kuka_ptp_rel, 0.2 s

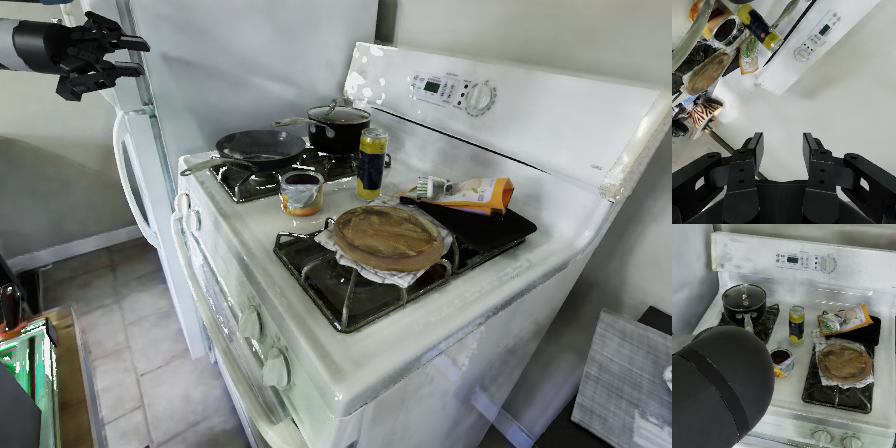R joints -120 -76 109 -50 -174 29, 316 322 274, 82 -58 -3, 42 56 72, 36. Camera 256 -346 350, 49 68 -54, 83 -55 5

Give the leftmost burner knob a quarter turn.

PTP_REL {A1 0.65, A2 5.93, A3 -0.49, A4 3.15, A5 -5.36, A6 1.66}
GRIP(35.6)
